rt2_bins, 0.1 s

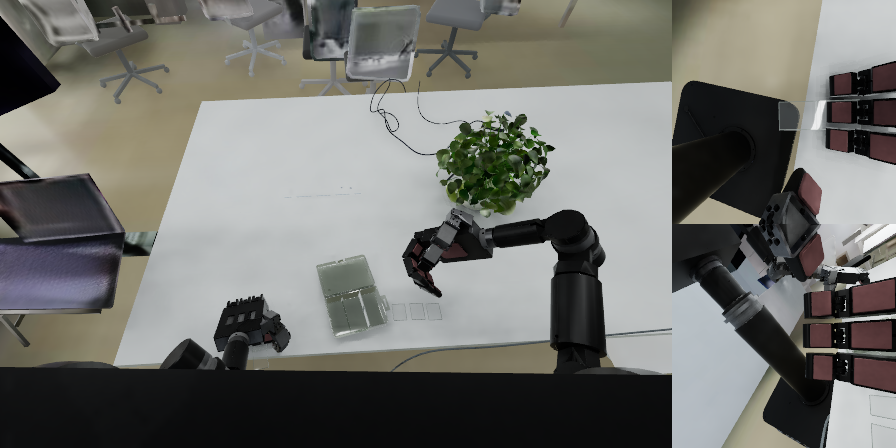R 440 -172 259, -6 99 14, -25 12 -96, 27, tips -21 93 159, -34 117 146, -39 139 124, -37 159 99. L 340 197 44, 34 -72 -60, -22 -68 69, 59, tips -23 -98 157, -23 -154 167, -26 -175 142, -26 -198 117. Base. Camera 110 -2 942, 57 3 -82, 1 -100 -2

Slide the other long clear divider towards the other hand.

0 128 128 128 128 128 128 196 128 128 128 128 128 128 128 128 128 128 128 128 128 133 128 128 128 128 132 128 128 128 128 128 128 128 128 128 128 128 128 128 128 128
